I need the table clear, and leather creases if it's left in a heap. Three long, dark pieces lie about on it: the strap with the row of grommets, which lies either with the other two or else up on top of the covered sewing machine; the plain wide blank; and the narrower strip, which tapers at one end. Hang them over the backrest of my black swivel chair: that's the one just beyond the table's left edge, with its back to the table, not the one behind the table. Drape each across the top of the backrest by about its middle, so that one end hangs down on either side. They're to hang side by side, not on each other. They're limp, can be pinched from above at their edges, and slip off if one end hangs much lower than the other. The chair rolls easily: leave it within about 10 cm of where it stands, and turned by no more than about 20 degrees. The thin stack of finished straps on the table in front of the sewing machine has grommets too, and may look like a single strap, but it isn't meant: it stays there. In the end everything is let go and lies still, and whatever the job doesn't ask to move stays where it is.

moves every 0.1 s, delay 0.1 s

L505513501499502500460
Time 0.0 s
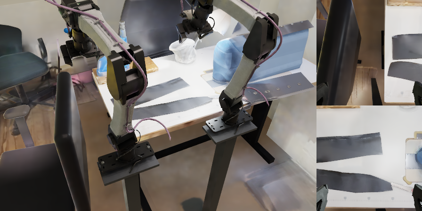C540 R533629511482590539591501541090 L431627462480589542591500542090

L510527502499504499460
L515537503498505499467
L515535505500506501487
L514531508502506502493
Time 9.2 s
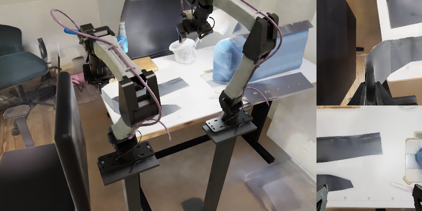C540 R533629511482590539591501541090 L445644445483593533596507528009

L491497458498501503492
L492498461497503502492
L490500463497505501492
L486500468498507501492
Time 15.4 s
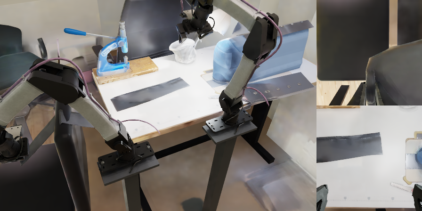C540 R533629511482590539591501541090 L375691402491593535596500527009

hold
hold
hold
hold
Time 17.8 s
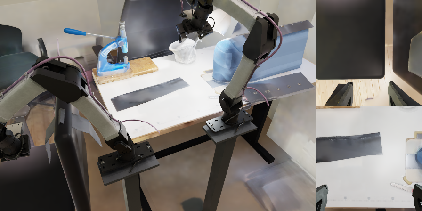C540 R533629511482590539591501541090 L378682402491593535596499527037

L514420506
L521427509501499496500
L531438516501499494500
L536444524501498494500
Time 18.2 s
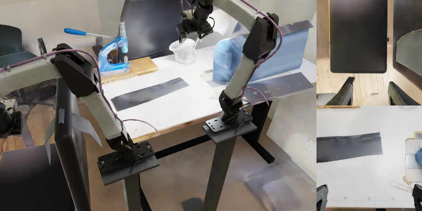C540 R533629511482590539591501541090 L380657403486593534596504527037

L540457530501498494500
L538467531501497495500
L526481520500496496500
L524492520500496496500
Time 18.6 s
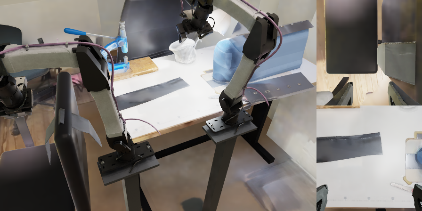C540 R533629511482590539591501541090 L390644411488593535596503526037

L525499523500495495500
L529503528500495496500
L529501530499495498500
L526501528499494500500
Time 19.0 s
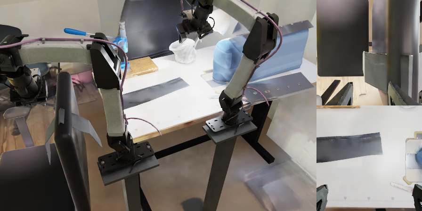C540 R533629511482590539591501541090 L402642421491593536596498527037

L522501528499494501500
L520504527498493501500
L519504528498492501500
L517505528498492501500
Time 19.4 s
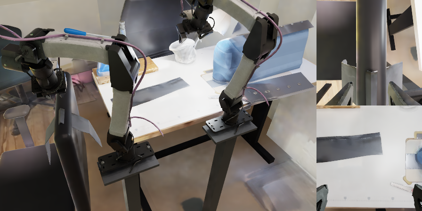C540 R533629511482590539591501541090 L414642432492593536596498527037

L516506529499491501500
L514509529499491501500
L513512530499490502500
L510514531499490502500
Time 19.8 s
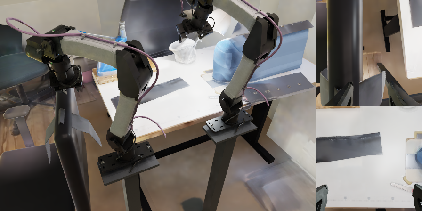C540 R533629511482590539591501541090 L423644440493593535596497528037

L508515532499490503500
L504517533499489504500
L503518534500489504500
L501520535501489505500
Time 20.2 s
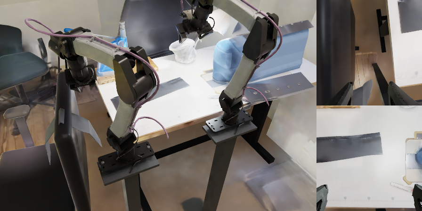C540 R533629511482590539591501541090 L432650450494594533596496529037

L499521536502489505500
L498523537502489506500
L496525538502489506500
L496527540502490505500
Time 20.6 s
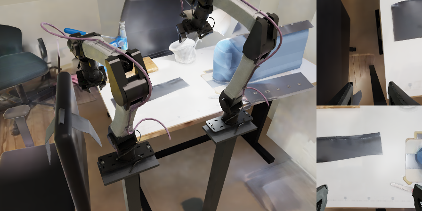C540 R533629511482590539591501541090 L438657459493595532595497532037

L496528541503490505500
L497527542503491505500
L498527542504491506500
L498528542504491506500
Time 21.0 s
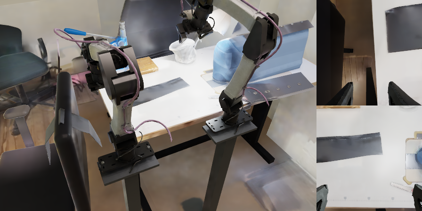C540 R533629511482590539591501541090 L443668470492595530594497535037

L498529541504491506500
L497531540504492505500
L497532539504492505500
L494523529505493505500
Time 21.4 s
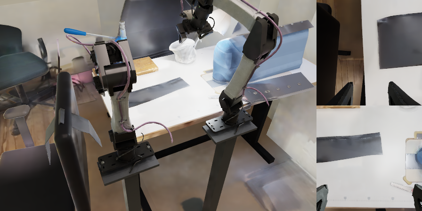C540 R533629511482590539591501541090 L446678478490595529592498538037

L494522526505494505500
L493521524505494505500
L494524524503495505500
L494519519502496505500
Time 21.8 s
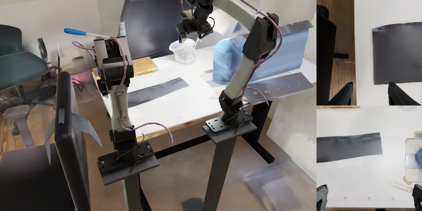C540 R533629511482590539591501541090 L447685483489595530592498540037

L493516516503496505500
L492514514503496505500
L492516513503497504500
L493517512502497504500
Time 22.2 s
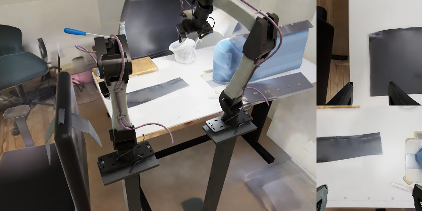C540 R533629511482590539591501541090 L448689485488594531591498541037

L493515511502497504500
L494513511502497504500
L494513511501498504500
L494514510501498504500
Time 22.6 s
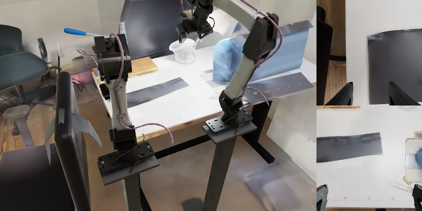C540 R533629511482590539591501541090 L448692486488594531591498541037

L493512509501497504500
L493508508501497504500
L493506507501497504500
L493505507501498504500
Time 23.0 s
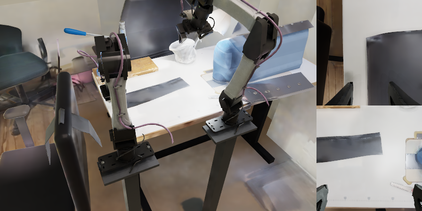C540 R533629511482590539591501541090 L448693487488594531591498541037

L493505507501498504500
L494506506501498504500
L495505505501498504500
L496502504501498503500
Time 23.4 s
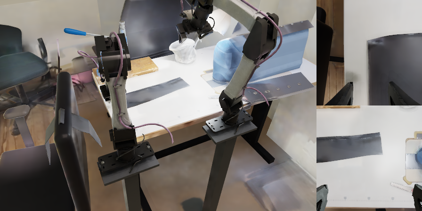C540 R533629511482590539591501541090 L447695488486594531591500542037

L497501502
hold
hold
hold
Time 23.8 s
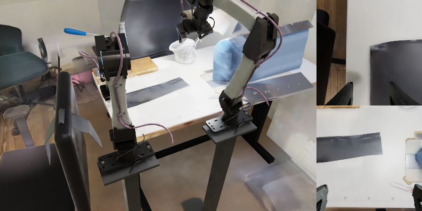C540 R533629511482590539591501541090 L446695489483593532590501544037

hold
L502503499
L502506498
L503509498
L503509498
L503509500
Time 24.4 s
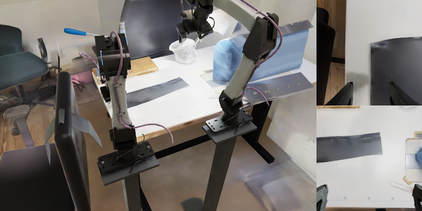C540 R533629511482590539591501541090 L447697488484594531590501544037

L502506501
L502506501
L502506501
L502508501501500499500
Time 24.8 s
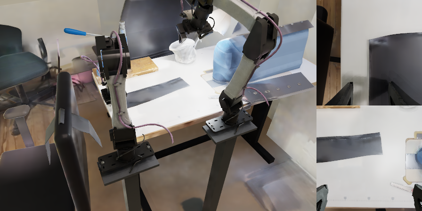C540 R533629511482590539591501541090 L447699487484594531590501544037

L503509500
L500500500500500500500
hold
hold
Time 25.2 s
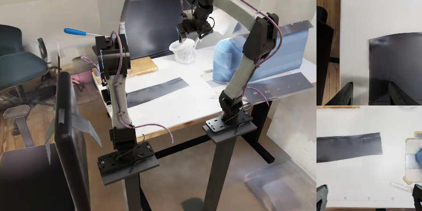C540 R533629511482590539591501541090 L447700488483593532590501544037

L500498499
L500497499
L500497499
L500497499500500500462
L500497499500500500462
L498499496498499501484
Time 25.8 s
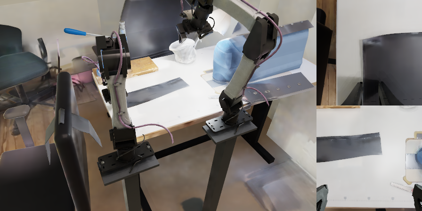C540 R533629511482590539591501541090 L448699488484593533590500543012

L500499497499500500492
L500499498499500500492
L500499498499500500492
hold
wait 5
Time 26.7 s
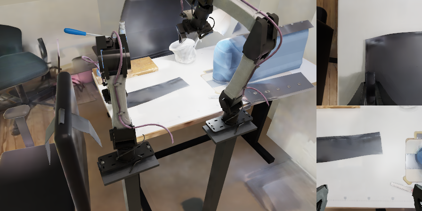C540 R533629511482590539591501541090 L448699488483593532590501543009

L499498501
L499498501
L499499501
L500499501
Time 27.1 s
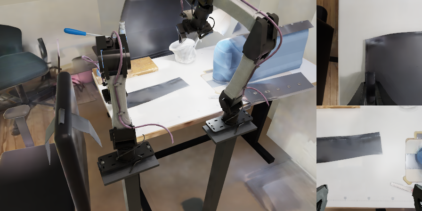C540 R533629511482590539591501541090 L448699487483594531590502543009

L500476501
L499452501
L499431503
L499421505503500499492
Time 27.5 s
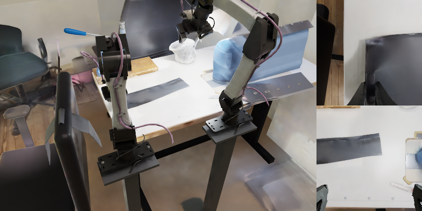C540 R533629511482590539591501541090 L448692487484594530590502543009

L499426499
L501433492497501498492
L498437483496502498492
L495437477497504498492
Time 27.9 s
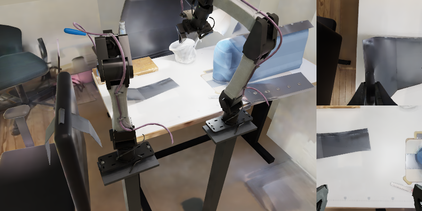C540 R533629511482590539591501541090 L446666489482592534590501544009

L489448468498506498492
L486459463498508497492
L485475461498509497492
L485484464498511497492
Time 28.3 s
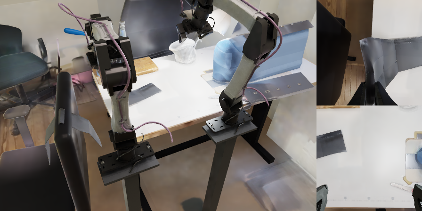C540 R533629511482590539591501541090 L439648477483593532590502544009

L485489468500512498492
L485491471502513499492
L483492474503514499492
L481495476504514499492
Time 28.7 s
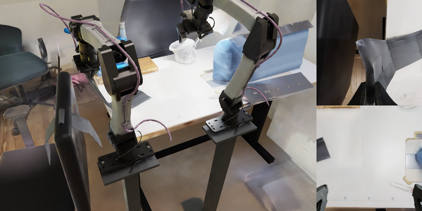C540 R533629511482590539591501541090 L431645464485594530591502541009

L478498479503513499492
L476498482504513499492
L473497486504513499492
L468496490505512500492
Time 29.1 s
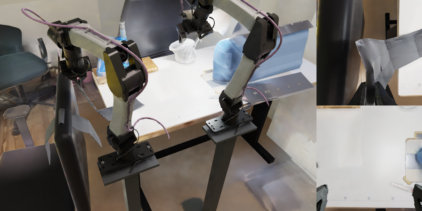C540 R533629511482590539591501541090 L422645453488595530593500537009

L464496496505511500492
L462497498505510501492
L460497500505510501492
L459497500505509501492
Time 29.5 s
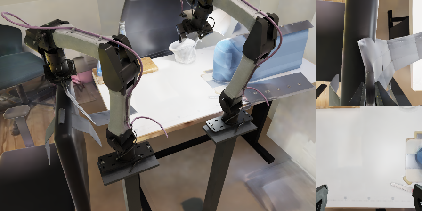C540 R533629511482590539591501541090 L410644447490595530594500534009

L458498500506507501492
L457498500506507501492
L457500500505506501492
L456502500505506501492
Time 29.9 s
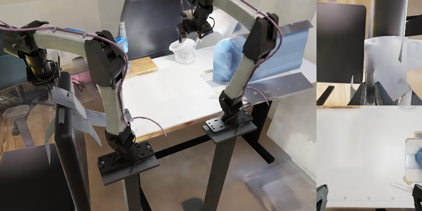C540 R533629511482590539591501541090 L398644444490595530595499532009

L457506500505505501492
L456509499505505501492
L456512498505504501492
L455515499506504502492
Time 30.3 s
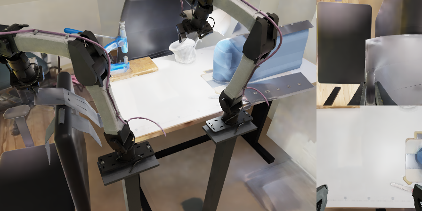C540 R533629511482590539591501541090 L384647440492595530595498531009

L458521499506504502492
L460526500506504502492
L461531502505504503492
L461533504505503504492
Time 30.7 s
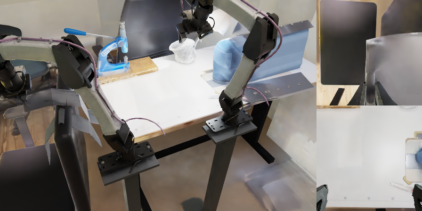C540 R533629511482590539591501541090 L375654437495595531595496530009

L465537505506503505492
L468540506506503505492
L478545507506503504492
L486551510505503503492
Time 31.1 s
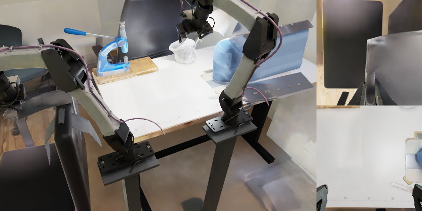C540 R533629511482590539591501541090 L368664435493595531596498529009

L495549512505502502492
L497542514506502503492
L497533514506502504492
L494520514506502505492
